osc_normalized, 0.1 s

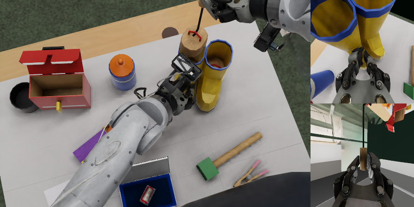R 543 -165 387, 61 52 -59, -65 76 0, 21. L 474 -137 70, 42 -68 -60, -86 -52 0, 0. Camera 193 38 1048, 26 -7 -96, -28 -96 0

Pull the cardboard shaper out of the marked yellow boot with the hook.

[0.040, -0.012, 0.001, -0.011, -0.013, -0.038, 1.00, 0.000, -0.004, 0.033, 0.000, 0.000, 0.000, 1.00]
